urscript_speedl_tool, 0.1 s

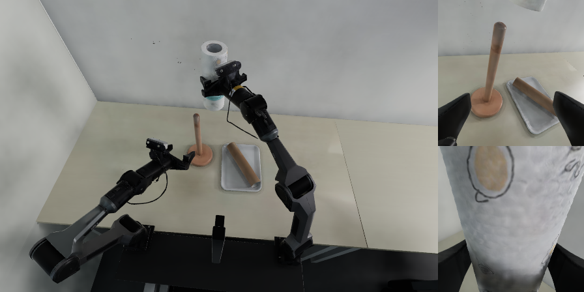R -4 537 637, -52 20 83, 85 0 53, 80. L -124 733 450, 52 41 75, 86 -26 -45, 99. Camera 1030, 2 84 54, 100 -2 0

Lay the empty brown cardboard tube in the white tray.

speedl(in_tool([0.005, -0.145, 0.033, 0.24, 0.00, -0.04]), a=5) # right
rq_move(155) # right
speedl(in_tool([-0.063, -0.063, -0.106, 0.17, 0.45, 0.50]), a=5) # left
rq_move(1) # left
